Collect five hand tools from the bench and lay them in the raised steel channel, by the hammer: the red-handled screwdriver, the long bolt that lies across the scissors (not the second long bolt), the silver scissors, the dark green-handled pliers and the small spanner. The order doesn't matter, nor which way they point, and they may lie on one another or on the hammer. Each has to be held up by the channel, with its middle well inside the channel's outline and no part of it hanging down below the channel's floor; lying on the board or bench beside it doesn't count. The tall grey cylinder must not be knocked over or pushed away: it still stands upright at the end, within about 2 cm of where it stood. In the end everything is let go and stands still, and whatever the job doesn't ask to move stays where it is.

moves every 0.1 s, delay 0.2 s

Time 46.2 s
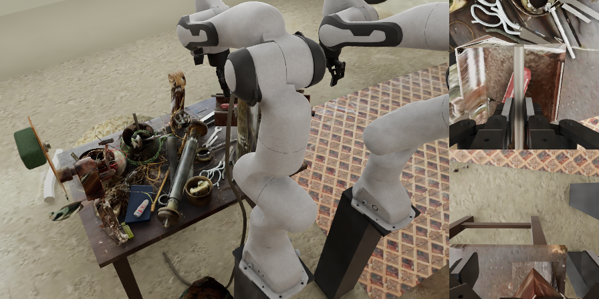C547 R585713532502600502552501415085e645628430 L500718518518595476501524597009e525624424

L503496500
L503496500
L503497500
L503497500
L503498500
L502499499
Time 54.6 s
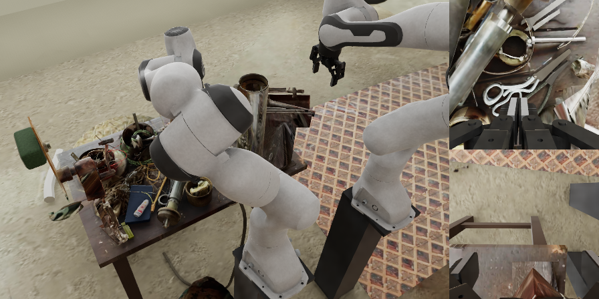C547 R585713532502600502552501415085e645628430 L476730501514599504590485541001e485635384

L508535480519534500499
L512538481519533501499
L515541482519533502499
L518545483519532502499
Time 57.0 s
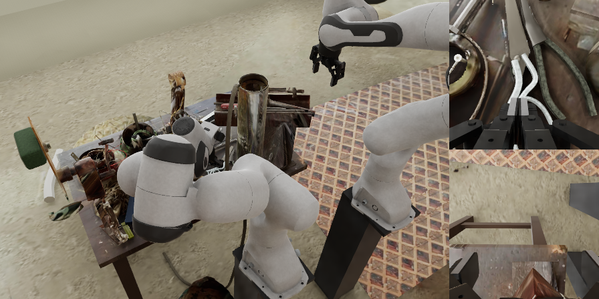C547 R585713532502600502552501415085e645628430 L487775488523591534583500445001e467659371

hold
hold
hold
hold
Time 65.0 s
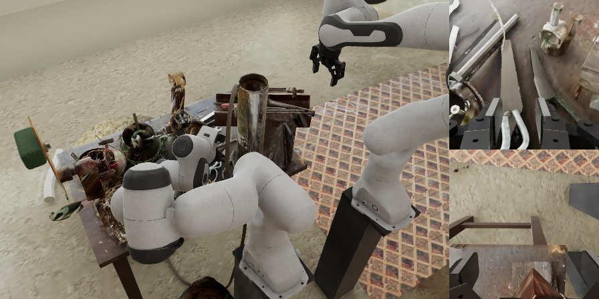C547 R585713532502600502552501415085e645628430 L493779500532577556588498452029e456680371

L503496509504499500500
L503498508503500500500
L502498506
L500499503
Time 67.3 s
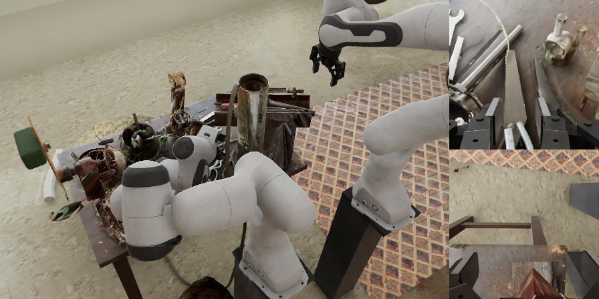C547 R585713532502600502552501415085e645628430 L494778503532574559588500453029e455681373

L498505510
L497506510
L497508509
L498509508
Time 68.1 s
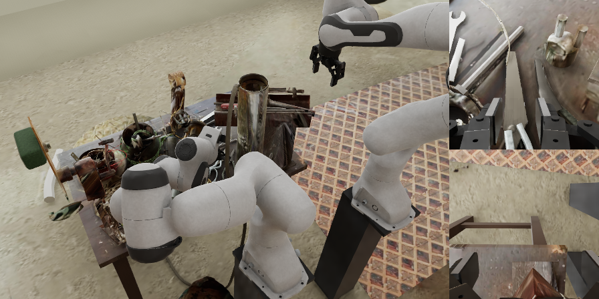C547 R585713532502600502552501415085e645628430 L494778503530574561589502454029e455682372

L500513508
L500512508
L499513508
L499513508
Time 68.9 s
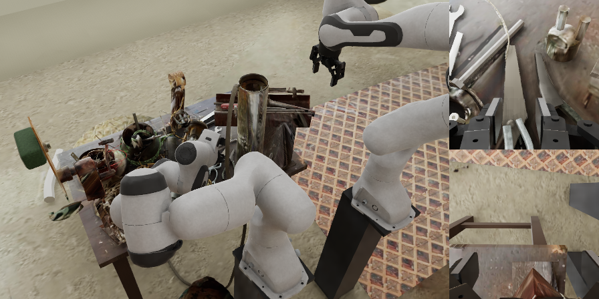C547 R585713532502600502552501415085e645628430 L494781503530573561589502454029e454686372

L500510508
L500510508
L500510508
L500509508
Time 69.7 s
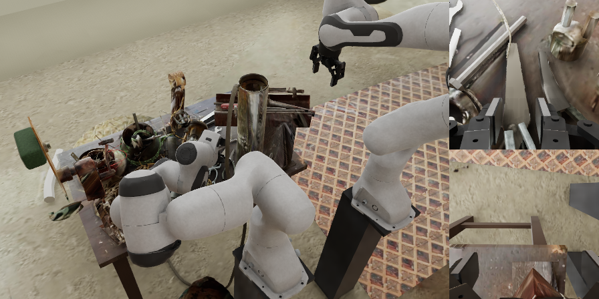C547 R585713532502600502552501415085e645628430 L494784505531573561589501454029e453689374

L499498497
L499498497
L499498497
L499498497
L499498497
L499498497
L499498497
L500498497
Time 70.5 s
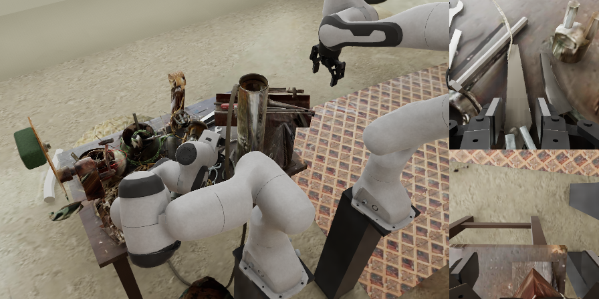C547 R585713532502600502552501415085e645628430 L494784505531573561589501454029e452691374

L501498498
L502498498
L502499498500500500471
L501499498500500500471
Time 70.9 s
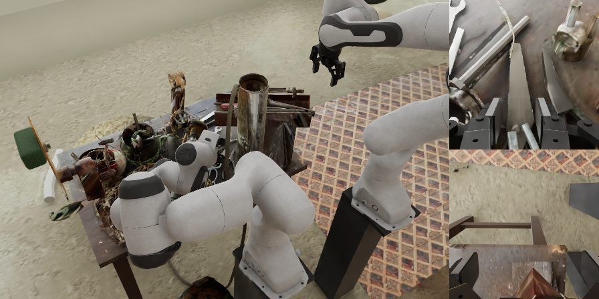C547 R585713532502600502552501415085e645628430 L493784505530573562589501455029e452691373

L500500499500500500472
L499500499499500500477
L499500499499500500477
L499500499499500500477
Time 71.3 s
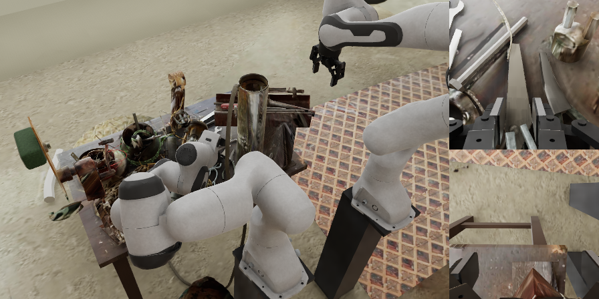C547 R585713532502600502552501415085e645628430 L494784505531573562589501455023e453691373

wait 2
L500500499
L501499498
L502498498
L503498498
L503498499
L502498500
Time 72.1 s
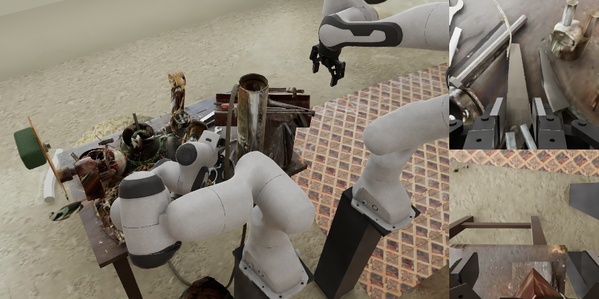C547 R585713532502600502552501415085e645628430 L494784504530573561589501455023e453690373

L501498500
L501498501
L502488501501499499490
L503479501501498498490
L504463502501498496490
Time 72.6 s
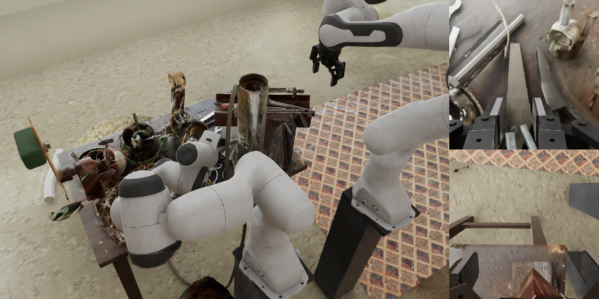C547 R585713532502600502552501415085e645628430 L494784504530573561589501455023e453688373

L504451503501498495490
L499447502
L495448501
L483449496502500503490
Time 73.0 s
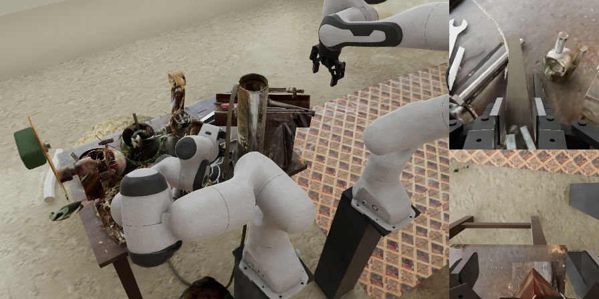C547 R585713532502600502552501415085e645628430 L496774506533571562590496457023e455684371

L473449492502500504490
L456450486499497508490
L442451482497494511490
L439447484494495511490
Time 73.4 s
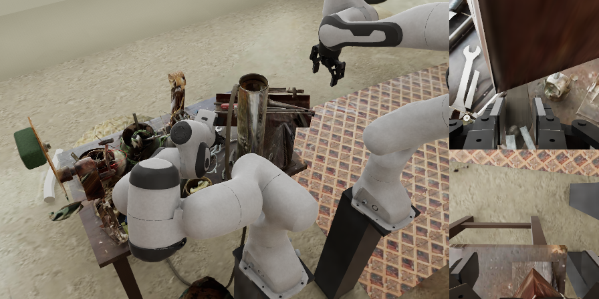C547 R585713532502600502552501415085e645628430 L492759506532572562590496458023e461672366

L441445488491498510490
L452434494491508505490
L459423502493515500490
L471416510498523494490
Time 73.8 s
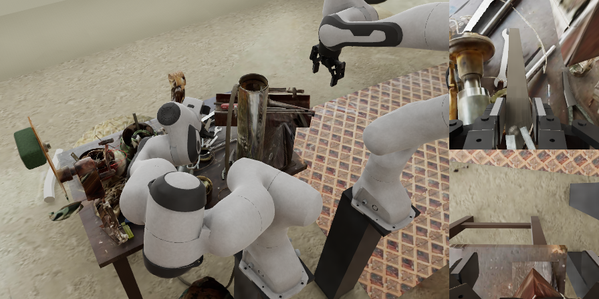C547 R585713532502600502552501415085e645628430 L475744498521583551592501461023e472666355

L481414515503528488490
L499422518507532484490
L512430520509535481490
L530441522510536480490
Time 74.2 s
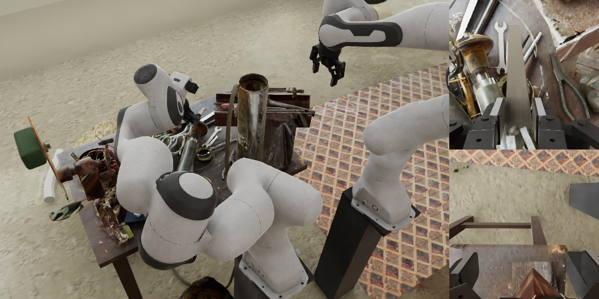C547 R585713532502600502552501415085e645628430 L470726496532587537583494444023e472665356

L542447522510537480490
L555454523509537481490
L563459523509536481490
L567464524508534481490
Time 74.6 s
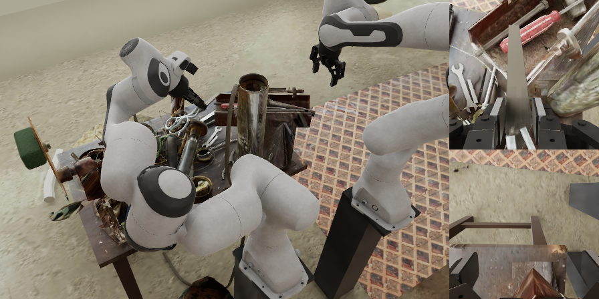C547 R585713532502600502552501415085e645628430 L481712500554581522556485419023e462670367

L569468524508532481490
L564471523507529481490
L559474523506526481490
L544478520505520483490
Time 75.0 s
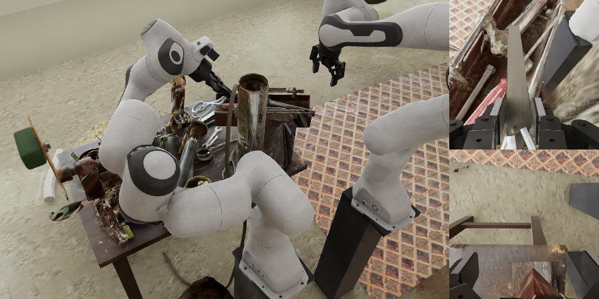C547 R585713532502600502552501415085e645628430 L505705505567574502524481405023e454673385

L531482518505515484490
L513486514504509485490
L499488510504505486490
L490489508504503487490
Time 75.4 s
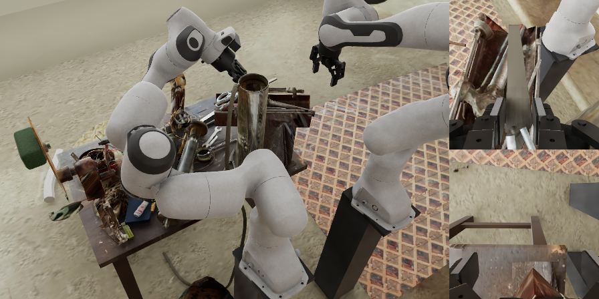C547 R585713532502600502552501415085e645628430 L523701509571569488501481402023e452674400

L488489507504501488490
L489489507503501489490e493520502
L491489507503501489490
L492491506503501491490
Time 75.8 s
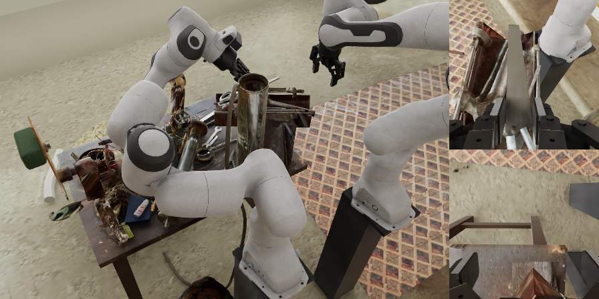C547 R585713532502600502552501415085e645628430 L523701510572568487500482402023e451675402

L495494505502501493490
L500496503501501495490
L503497502500501497490
L505498501
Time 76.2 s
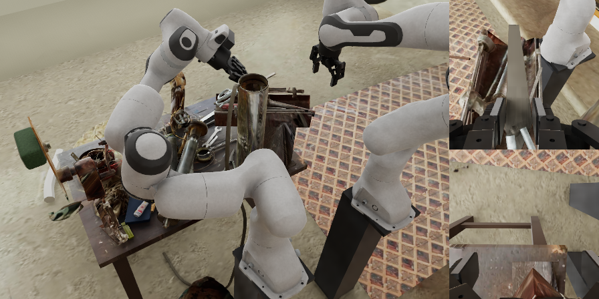C547 R585713532502600502552501415085e645628430 L520699511577562489498484401023e450678402

L504499501
hold
hold
L497500500
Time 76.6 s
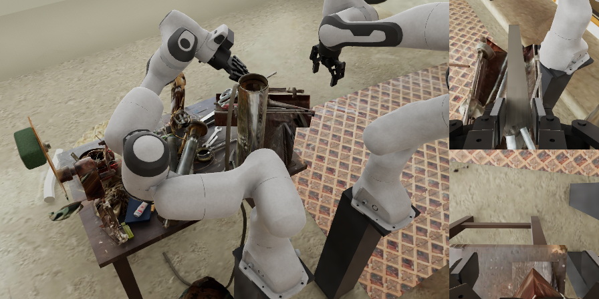C547 R585713532502600502552501415085e645628430 L522698511579561487496485401023e449681403

L497500500
L498501499
L498501499
L499501499
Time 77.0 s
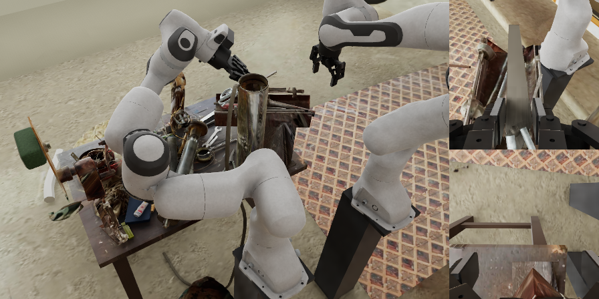C547 R585713532502600502552501415085e645628430 L521698512579560488496485401023e449681404

L499501499
hold
hold
L499505499501500504490
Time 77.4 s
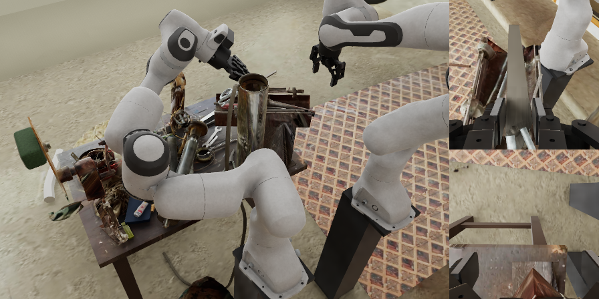C547 R585713532502600502552501415085e645628430 L521698512579561488497484401023e449681404

L498509499501500506490
L498513499501500509490
L498517499502501511490
L498521499502501512490
L498523499503501512490
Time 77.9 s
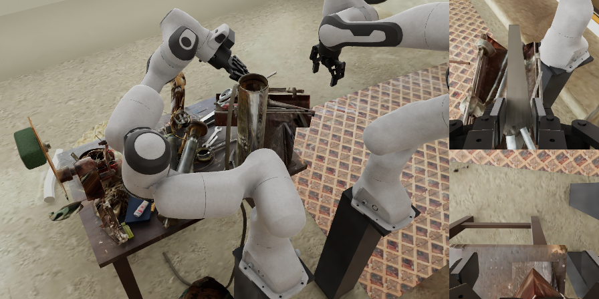C547 R585713532502600502552501415085e645628430 L521699511577563487497483401023e450679404

L499525499503501512490
L498527499503501512490
L498532499503501512490
L498537500503501511490
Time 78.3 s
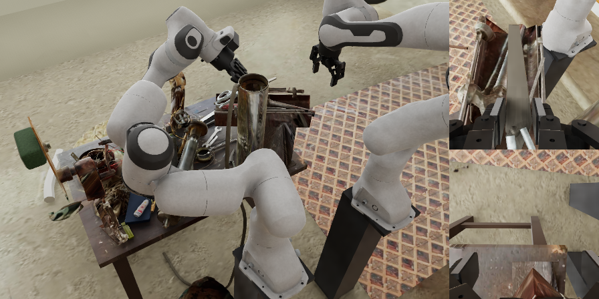C547 R585713532502600502552501415085e645628430 L521703511570570486497483401023e451676404

L498532501503500508490
L499531503504500507490
L499529504504500506490
L498526503504500505490
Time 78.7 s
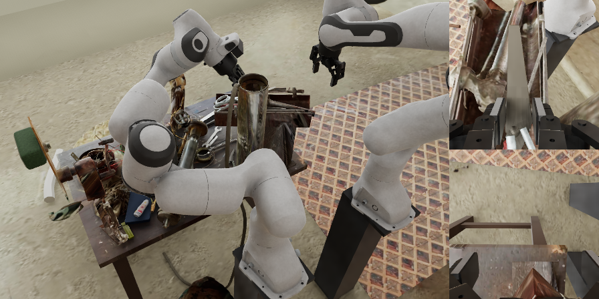C547 R585713532502600502552501415085e645628430 L521710510564575485497482402023e452674404

L499522503504500504490
L499518503504500503490
L498515503504500503490
L498514503504500503490
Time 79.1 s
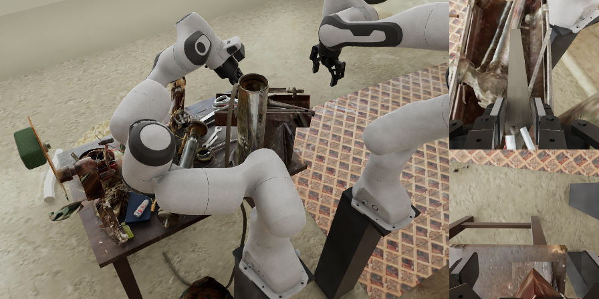C547 R585713532502600502552501415085e645628430 L521713510562577485498482402023e452674404

L498514503504500503514
L499512502504500502509
L500508501503501501509
L500504501
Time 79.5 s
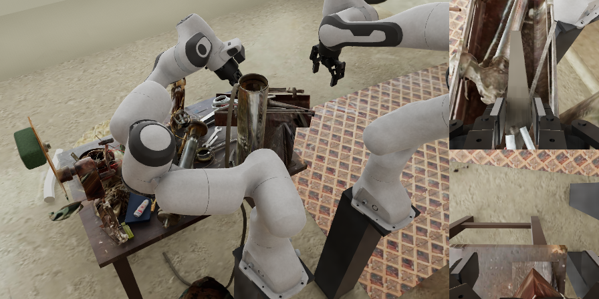C547 R585713532502600502552501415085e645628430 L520715511561578487499484401025e452674403

hold
hold
hold
hold
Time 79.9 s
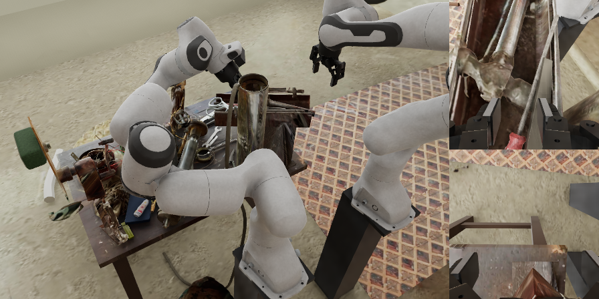C547 R585713532502600502552501415085e645628430 L520717511560579488498486401032e452674402

hold
hold
hold
hold
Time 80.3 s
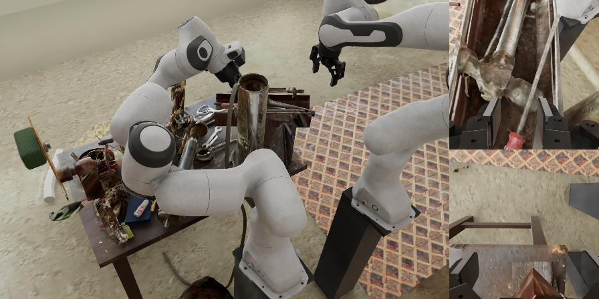C547 R585713532502600502552501415085e645628430 L520717511560579488498486401032e452674402

hold
hold
L500496501
L499493501
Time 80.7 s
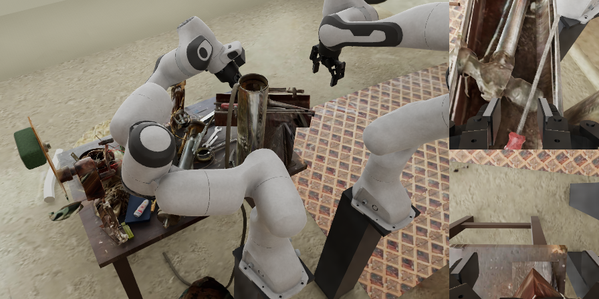C547 R585713532502600502552501415085e645628430 L520717511560579488498486401032e452674402

L497484501
L495476502
L495478501
L496484498
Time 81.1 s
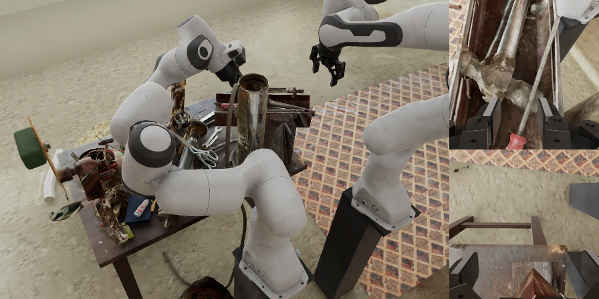C547 R585713532502600502552501415085e645628430 L520716511560579489498488401032e452673402

L498490496496500499500
L499494495496500498500
L500494495496500498500
L500494495496500498500
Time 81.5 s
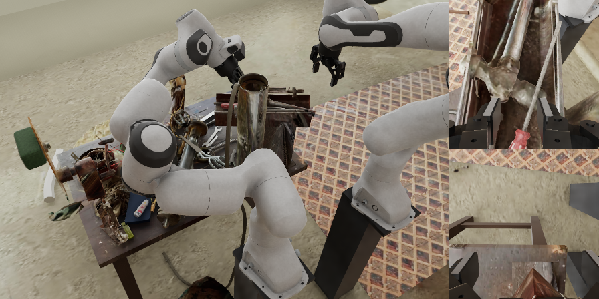C547 R585713532502600502552501415085e645628430 L519712512559580491498490401032e452672402

L500494496496500498500
L501495498497500498500
L501497499
hold
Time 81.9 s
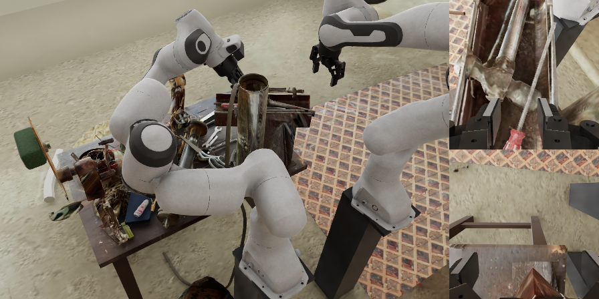C547 R585713532502600502552501415085e645628430 L519711511560579488498487401032e452672403

hold
hold
hold
hold
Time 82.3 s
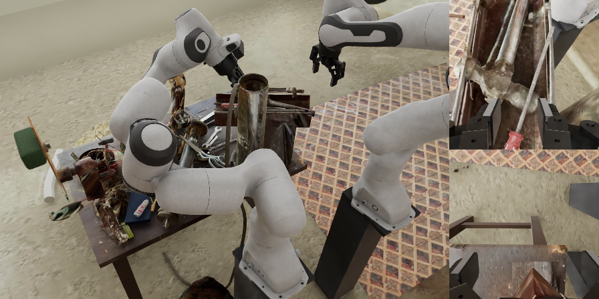C547 R585713532502600502552501415085e645628430 L519711511560579487498486401032e452672403

L495491501499498501500
L491481501498496501500
L484479502495490503500
L477481503492485506500
L470490503487478508500
L464499501484473510500
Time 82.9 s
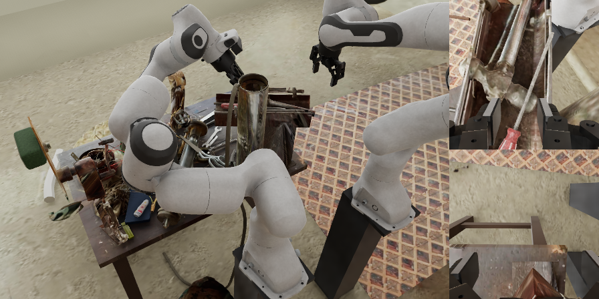C547 R585713532502600502552501415085e645628430 L517707512561578488504482402032e453671403

L461507500482470511500
L459514499481468511500
L460519499481467511500
L461522500482466511500
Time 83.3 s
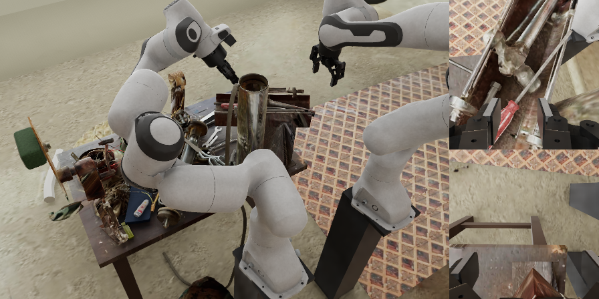C547 R585713532502600502552501415085e645628430 L509705513557582491531468410032e456664401

L463524501483466511500
L464525502484465511500
L465527501484465512500
L466528500484465512500
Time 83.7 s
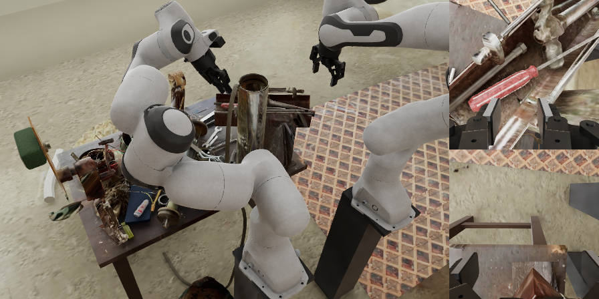C547 R585713532502600502552501415085e645628430 L498710512551585492562457434032e461657398

L467530498484465512500
L468532497485465512500
L470534495486465513500
L472535493486465513500
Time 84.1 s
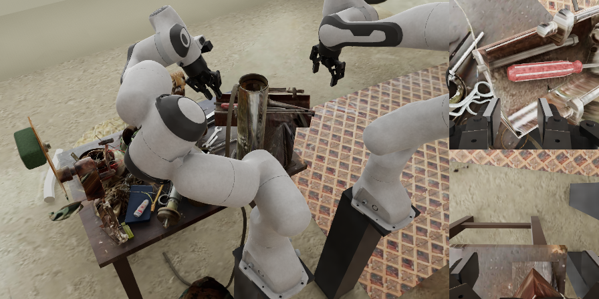C547 R585713532502600502552501415085e645628430 L488716513544589494584456469032e466650397

L475537491486465513500
L476539490487465513500
L478541489487465514500
L479542487488464514500
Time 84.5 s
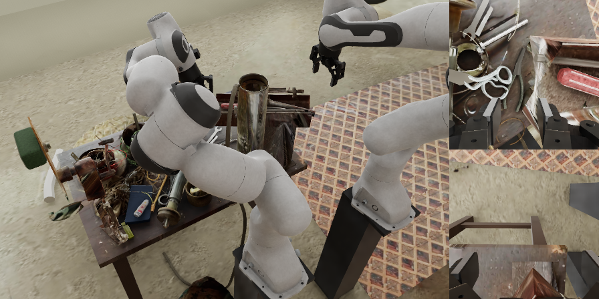C547 R585713532502600502552501415085e645628430 L480724512536593494593464508032e472643399

L482544486488464515500
L484546485489465515500
L487549483489465516500
L491551483490466516500
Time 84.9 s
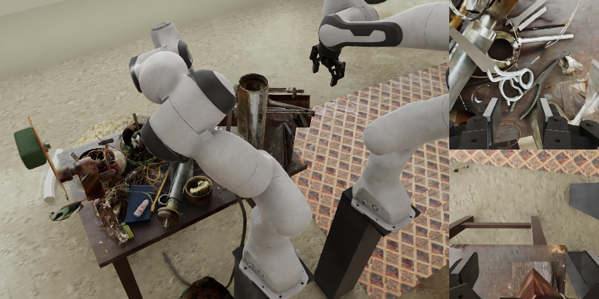C547 R585713532502600502552501415085e645628430 L474733510526596493586480546032e480637402

L496554484491467517500
L500556484491468517500
L504554485493474515500
L505551487495480514500
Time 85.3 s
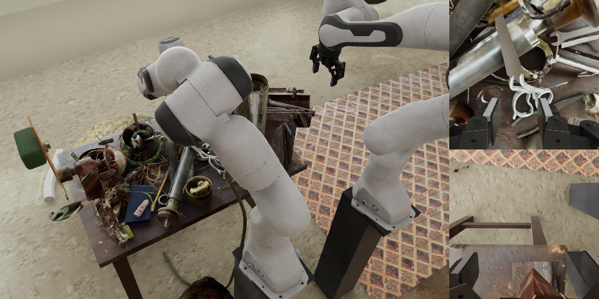C547 R585713532502600502552501415085e645628430 L470748506514598489561500579032e488632410

L504537490497490510500
L503525492499496506500
L501516493500500504500
L499513493501501503500
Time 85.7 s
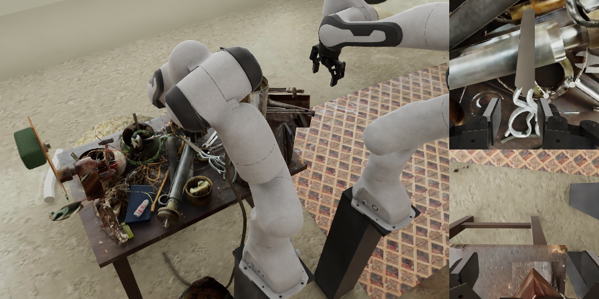C547 R585713532502600502552501415085e645628430 L472758505507599486546509588032e492631416

L500512493500502503500
L501512493500503502500
L503511494
L504508496
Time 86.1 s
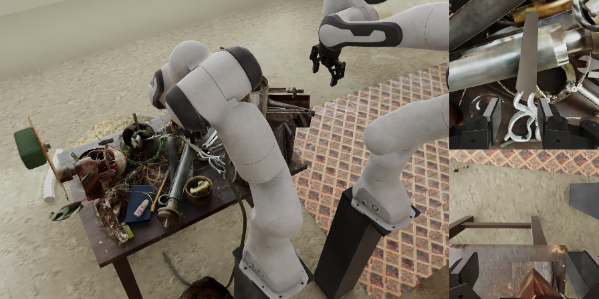C547 R585713532502600502552501415085e645628430 L471759504505599486545510589032e492631416

L503505499
L502502501
hold
L500499502
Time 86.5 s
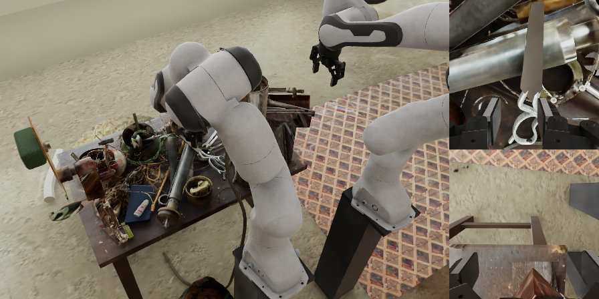C547 R585713532502600502552501415085e645628430 L472761502504599486547510588032e492631416

hold
hold
hold
hold
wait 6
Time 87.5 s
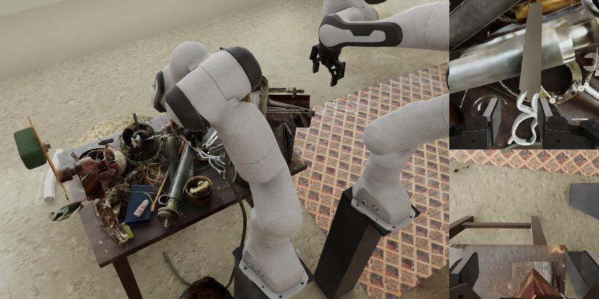C547 R585713532502600502552501415085e645628430 L472761503504599486547510588032e492631416

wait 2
Re499500500
R500501501500498499500e498499502
R499502503500496499500e495497504
R499503506500493498500e492496506
R499505508499490496500e487494510
R498508512498487495500e482491515
R498511516498484494500e477488520
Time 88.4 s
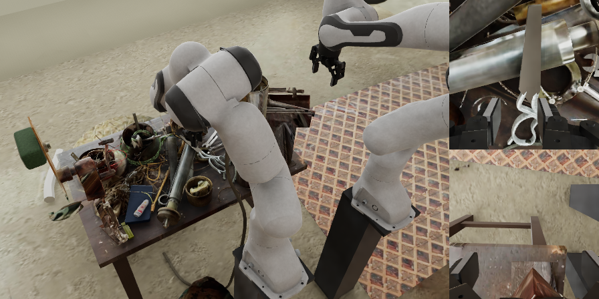C547 R584713532502600502555501416085e644628430 L471761503504599486547510588032e492631416

R497513520497482493500e472486526
R496514523496480492500e469485531
R495516524495478492500e467485535
R493518526494475492500e467485539
